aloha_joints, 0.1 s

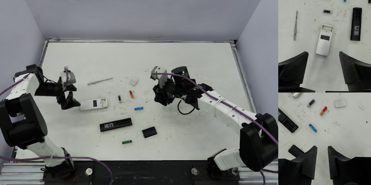R joints 29 82 53 -16 -20 -18, 299 -76 134, 41 64 -65, 83 -55 -1, 25. L joints 20 97 66 -62 56 88, 310 293 121, 27 -78 -56, -93 -35 4, 82. Camera -164 12 939, 51 0 -86, -1 -100 0
[0.347, 1.685, 1.158, -1.074, 0.974, 1.539, 0.91, 0.508, 1.428, 0.931, -0.276, -0.357, -0.308, 0.28]

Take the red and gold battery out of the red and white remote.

[0.342, 1.666, 1.193, -1.091, 1.044, 1.527, 0.91, 0.510, 1.389, 0.940, -0.264, -0.412, -0.327, 0.29]
